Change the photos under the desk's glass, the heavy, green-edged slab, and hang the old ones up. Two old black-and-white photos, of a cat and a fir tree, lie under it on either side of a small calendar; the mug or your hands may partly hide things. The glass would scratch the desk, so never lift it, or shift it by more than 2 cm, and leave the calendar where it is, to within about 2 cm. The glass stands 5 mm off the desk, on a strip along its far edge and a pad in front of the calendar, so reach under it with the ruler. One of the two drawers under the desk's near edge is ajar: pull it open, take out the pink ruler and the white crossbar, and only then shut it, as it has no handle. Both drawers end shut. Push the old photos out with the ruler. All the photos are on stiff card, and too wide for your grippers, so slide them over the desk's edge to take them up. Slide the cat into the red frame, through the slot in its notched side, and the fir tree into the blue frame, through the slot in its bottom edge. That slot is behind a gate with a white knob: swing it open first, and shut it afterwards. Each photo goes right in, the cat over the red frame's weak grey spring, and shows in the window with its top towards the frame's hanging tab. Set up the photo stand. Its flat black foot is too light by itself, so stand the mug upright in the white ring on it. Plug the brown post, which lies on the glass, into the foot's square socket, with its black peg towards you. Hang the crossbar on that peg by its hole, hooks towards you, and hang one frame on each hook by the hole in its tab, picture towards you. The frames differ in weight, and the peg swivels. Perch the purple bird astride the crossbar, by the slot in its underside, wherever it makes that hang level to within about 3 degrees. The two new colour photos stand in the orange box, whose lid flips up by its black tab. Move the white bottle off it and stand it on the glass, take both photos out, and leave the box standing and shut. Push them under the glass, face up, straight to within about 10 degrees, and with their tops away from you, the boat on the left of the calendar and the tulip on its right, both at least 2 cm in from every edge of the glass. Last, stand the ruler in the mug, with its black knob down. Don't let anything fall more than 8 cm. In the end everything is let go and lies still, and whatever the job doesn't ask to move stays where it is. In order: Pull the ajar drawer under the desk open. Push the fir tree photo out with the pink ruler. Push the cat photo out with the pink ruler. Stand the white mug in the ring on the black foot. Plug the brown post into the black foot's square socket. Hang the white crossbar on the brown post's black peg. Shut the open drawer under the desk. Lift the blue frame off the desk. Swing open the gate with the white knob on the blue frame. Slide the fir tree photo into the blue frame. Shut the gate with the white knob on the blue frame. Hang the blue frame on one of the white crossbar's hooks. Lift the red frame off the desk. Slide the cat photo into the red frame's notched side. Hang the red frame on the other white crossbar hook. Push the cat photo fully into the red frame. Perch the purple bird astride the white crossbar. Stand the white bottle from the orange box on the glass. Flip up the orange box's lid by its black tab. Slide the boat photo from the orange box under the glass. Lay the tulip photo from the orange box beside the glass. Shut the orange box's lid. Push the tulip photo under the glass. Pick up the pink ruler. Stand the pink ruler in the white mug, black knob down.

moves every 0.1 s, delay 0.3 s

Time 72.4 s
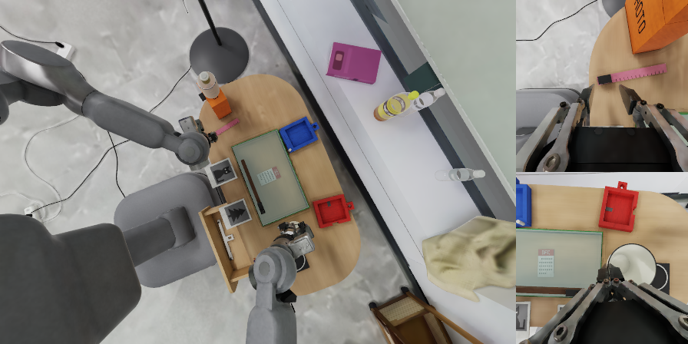C587 R536680207532594513552494415005e504572114 L444698298487593535593498537046e375598304

R509497473
R513498462500499499495e493480476
R510498474e497483485
R509497475
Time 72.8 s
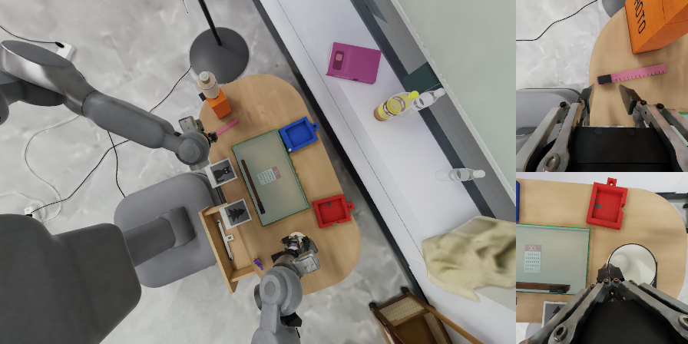C587 R539681196531594513554494416005e502568105 L444698298487593535593498537046e375598304

R508496474500498499495
R509498468
R507498474
R499498483500499500495
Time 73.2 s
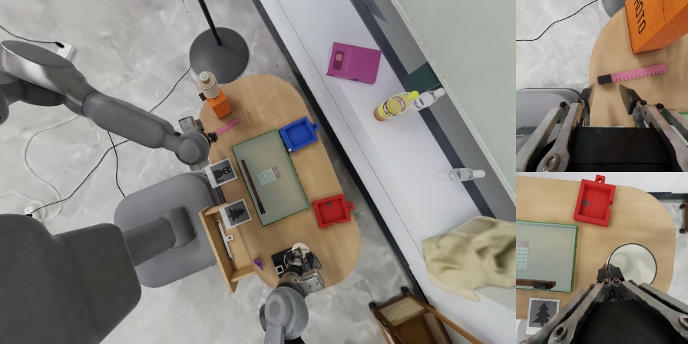C587 R542681184531594514556494417005e500562098 L444698298487593535593498537046e375598304

R493498488500498499495
R491498492
R492499494501499500495
R495498495500498500495e500491497
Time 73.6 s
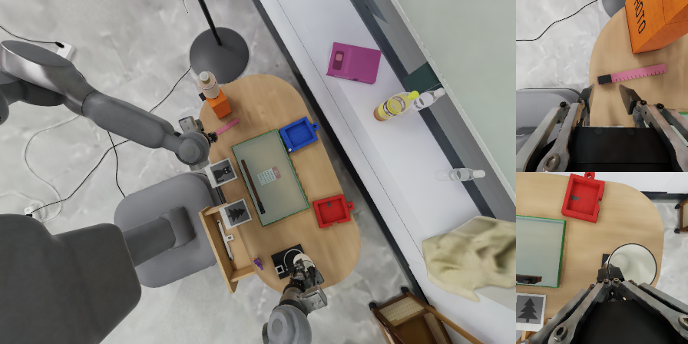C587 R543681175531594514557493418005e497558092 L444698298487593535593498537046e375598304

R496498495e501491498
R497497496
R497497496
R498498496501499499495
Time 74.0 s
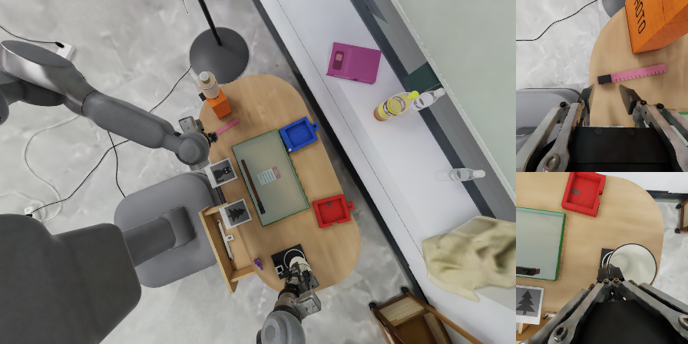C587 R539681172531594514559493419005e495556089 L444698298487593535593498537046e375598304

R499498499
hold
R502498501
R502498501
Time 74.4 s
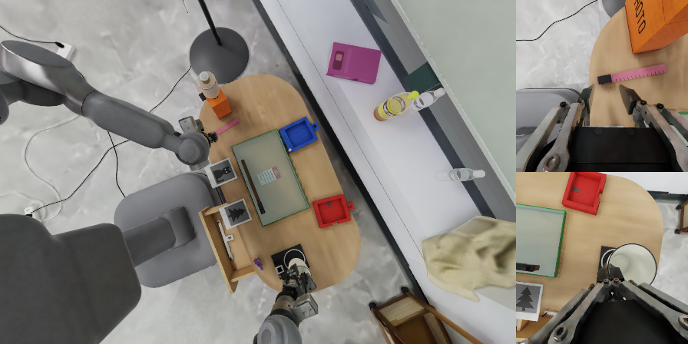C587 R538681170531594515560493420005e495555088 L444698298487593535593498537046e375598304

R502498501
R502498501
R502498501
R502498501
R502498501
R502498500
R502499500
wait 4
R501509501
R501516501
R498516500
R497515498
R498513500
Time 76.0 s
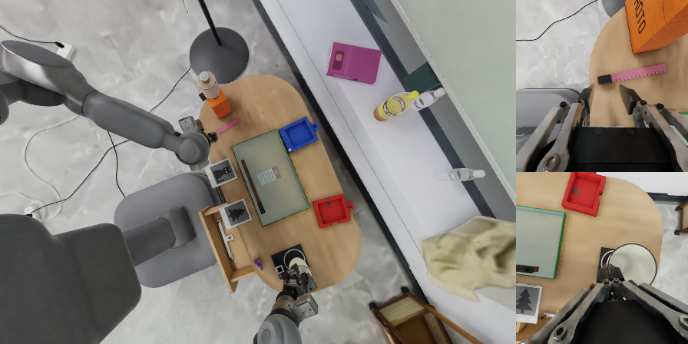C587 R539682171532593516560493420005e495555089 L444698298487593535593498537046e375598304

R497512499
R497511499
R498507499
R497507499
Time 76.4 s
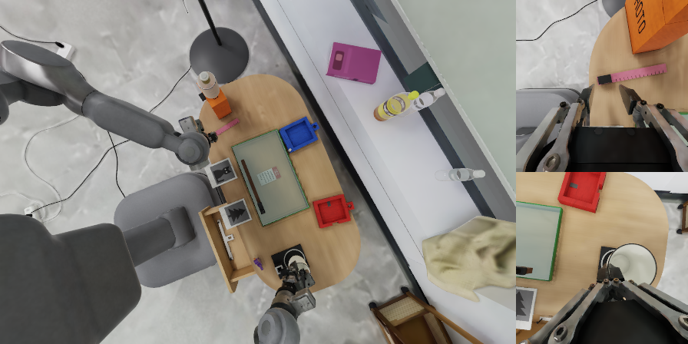C587 R539687171532594515560493420005e496558091 L444698298487593535593498537046e375598304

R498508500
R497510500
R497508499
R497505499
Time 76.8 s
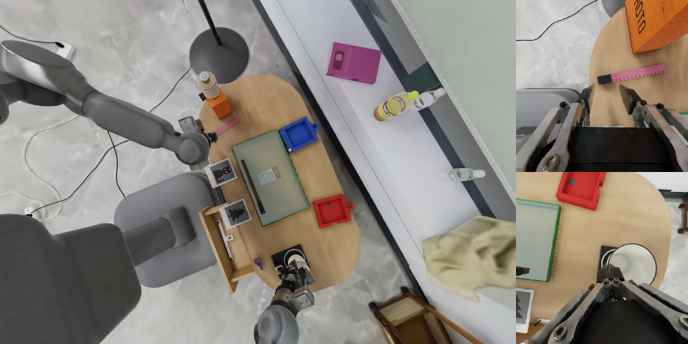C587 R539690171532594515560493420005e496559092 L444698298487593535593498537046e375598304

R498502499
R498502500
R498502500
R498501500
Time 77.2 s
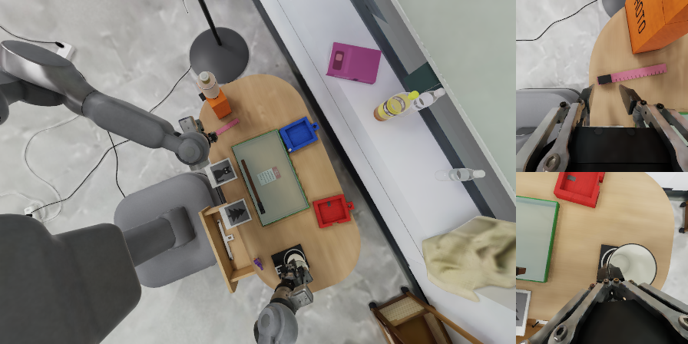C587 R538692170531594515560493420005e496560092 L444698298487593535593498537046e375598304

R498501500
R498502500
R498501500
R498501500
R498501499
R498501499
R498501499
R498501499
R498501499
R498501500
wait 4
R499501500500500501529
R499501500500500501529
R500500500500500500524
R501500500500500500508
hold
hold
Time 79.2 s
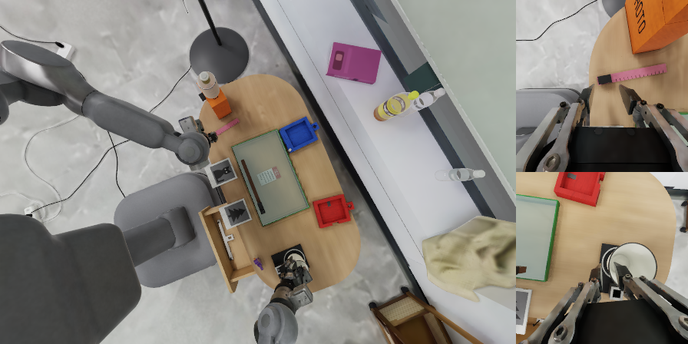C587 R538692170531594515560493420028e496560092 L444698298487593535593498537046e375598304

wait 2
R494483497
R488466494
R486465504502505503500
R484473514503510506500
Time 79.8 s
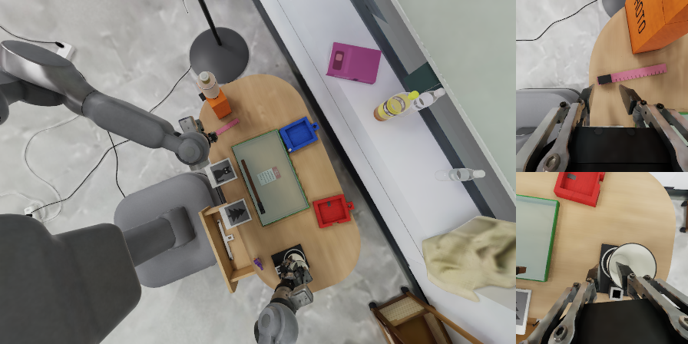C587 R537691170531594515560493420033e496560092 L444698298487593535593498537046e375598304

R486485524504513508500
R488495528504514510500
R489499529504514510500
R490500528504515510500
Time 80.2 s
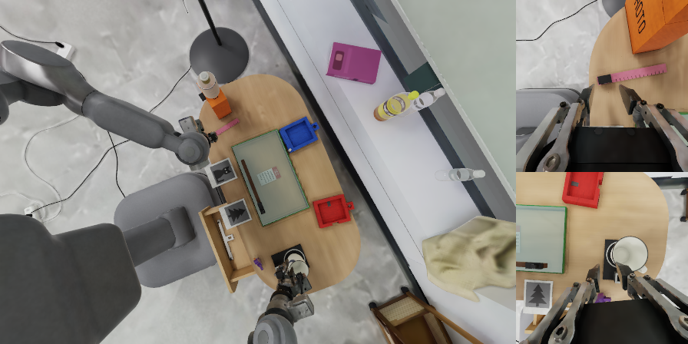C587 R531680172525596514551499414033e494556088 L444698298487593535593498537046e375598304

R489501527503515510500
R489501527503515510500
R489501527504515510500
R489502526504515510500
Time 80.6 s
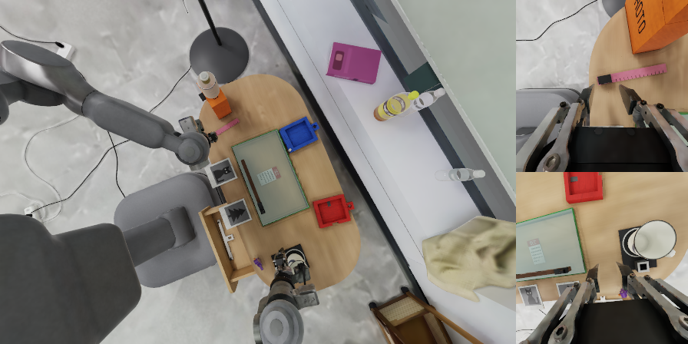C587 R525679184513598515530511405033e498559094 L444698298487593535593498537046e375598304

R489502525503515511500e500518512
R488502526503515511500e498521512
R488503527504515510500
R487504526504515511500
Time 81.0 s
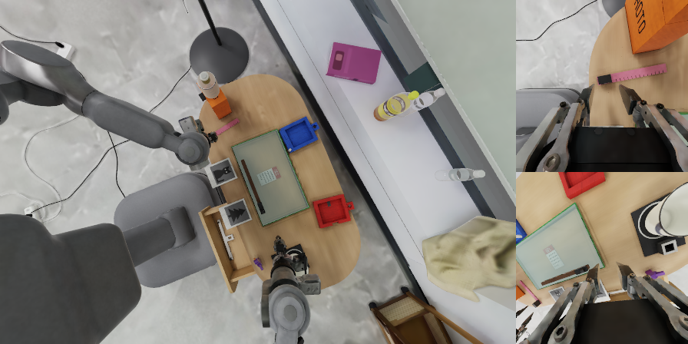C587 R520679195501598519506519402033e501564100 L444698298487593535593498537046e375598304

R487506525503515511500
R488507525503515510500e489529510
R486508526503515511500e484535509
R484510527504517512500
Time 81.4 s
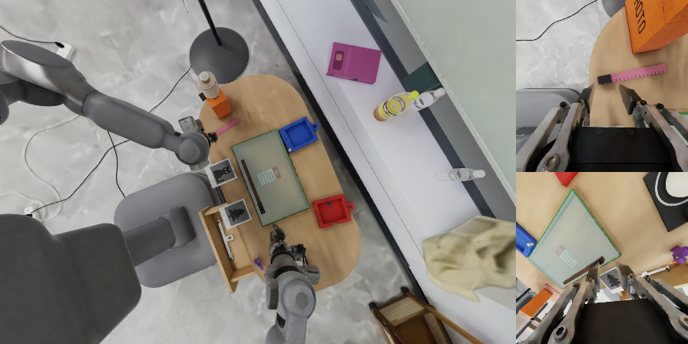C587 R514680206490596526481523405033e500572105 L444698298487593535593498537046e375598304

R485511526504516512500
R486512525504515511500e481533512
R487513526503516511500e475537513
R483513527504517513500
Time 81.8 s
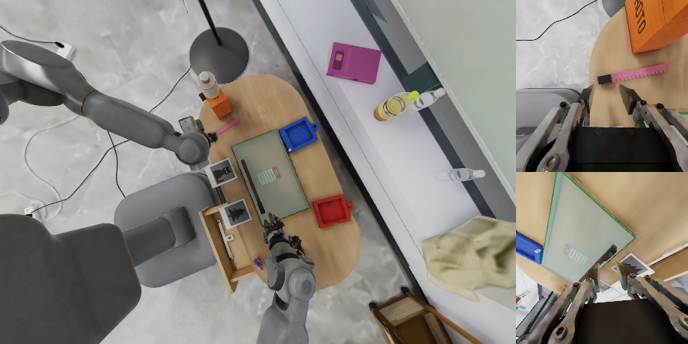C587 R509683217482593533456523413033e496583110 L444698298487593535593498537046e375598304

R484513526504516512500
R485513525504516512500
R484512527504516512500e466534518
R484512525503515512500
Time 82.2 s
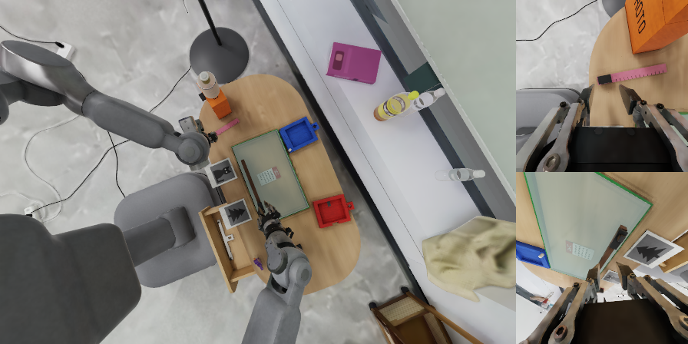C587 R504687228476587543435519426033e487595115 L444698298487593535593498537046e375598304

R488508516502509508500
R492507513502508506500e476518512
R493506514502509506500e471521514
R488507514502509508500
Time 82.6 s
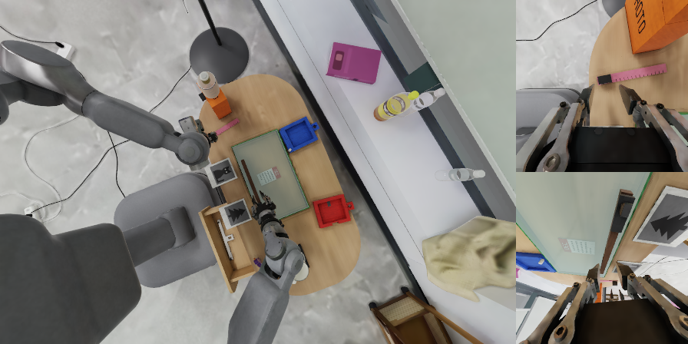C587 R498691238473581552419510442033e476607121 L444698298487593535593498537046e375598304

R492506510502507506500
R496505508501506504500e478512512
R495504506501505503500e475514514
R493502508502505504500
